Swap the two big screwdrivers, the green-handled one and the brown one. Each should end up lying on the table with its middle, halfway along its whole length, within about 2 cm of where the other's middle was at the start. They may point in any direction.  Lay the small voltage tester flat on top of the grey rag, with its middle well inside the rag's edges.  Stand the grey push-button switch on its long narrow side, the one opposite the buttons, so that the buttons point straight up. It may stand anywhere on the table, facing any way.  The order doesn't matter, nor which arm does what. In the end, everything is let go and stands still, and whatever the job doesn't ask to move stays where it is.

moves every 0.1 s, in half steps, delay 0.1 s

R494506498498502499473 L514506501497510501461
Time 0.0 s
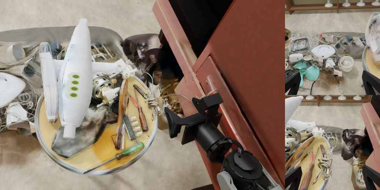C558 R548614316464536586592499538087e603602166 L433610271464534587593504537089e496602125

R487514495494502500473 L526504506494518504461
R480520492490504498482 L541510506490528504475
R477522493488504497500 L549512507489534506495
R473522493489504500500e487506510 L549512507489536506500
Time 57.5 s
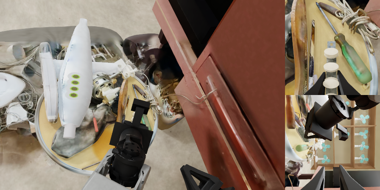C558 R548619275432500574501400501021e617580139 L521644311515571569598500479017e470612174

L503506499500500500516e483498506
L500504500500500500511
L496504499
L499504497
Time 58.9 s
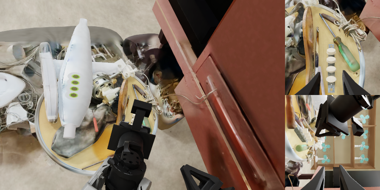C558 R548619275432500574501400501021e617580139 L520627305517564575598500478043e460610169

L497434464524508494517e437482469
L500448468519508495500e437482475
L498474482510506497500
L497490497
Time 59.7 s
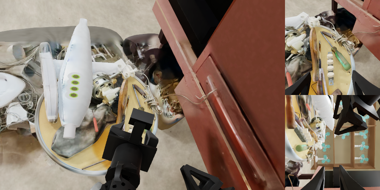C558 R548619275432500574501400501021e617580139 L519617299522553582596500474060e450607163

hold
hold
hold
hold
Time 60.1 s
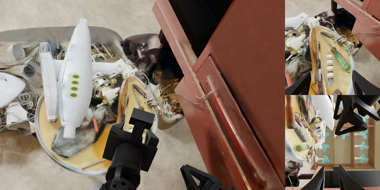C558 R548619275432500574501400501021e617580139 L520616299523552582596500473060e450607164

hold
hold
hold
hold
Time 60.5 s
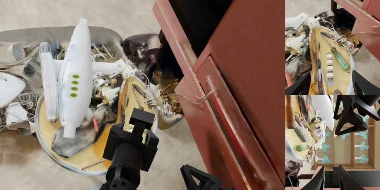C558 R548619275432500574501400501021e617580139 L520616299523552582596500473060e451607164

hold
hold
hold
hold
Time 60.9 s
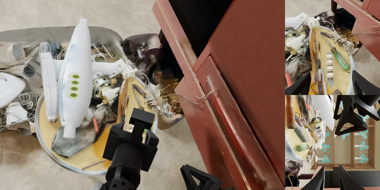C558 R548619275432500574501400501021e617580139 L520616299523552582596500473060e451607164

done
